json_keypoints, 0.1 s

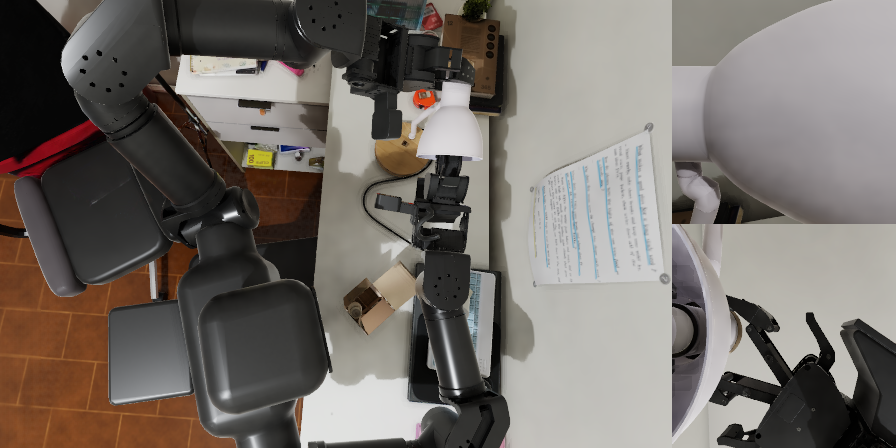R 458 263 309, 33 89 31, -18 -27 95, 33. L 491 344 335, 86 -17 -48, -38 41 -83, 50. Camera 173 37 916, 5 18 -98, 96 -26 0
{"right": {"points": [417.6, 156.8, 270.9, 462.5, 270.6, 283.4, 452.7, 256.4, 333.9]}, "left": {"points": [387.4, 364.2, 392.3, 477.5, 358.7, 305.8, 504.1, 329.8, 363.6]}}

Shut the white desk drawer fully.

{"right": {"points": [415.7, 156.9, 272.4, 456.2, 266.8, 300.6, 457.2, 259.8, 319.3]}, "left": {"points": [387.4, 363.9, 392.3, 485.4, 349.8, 323.1, 496.1, 338.1, 346.4]}}
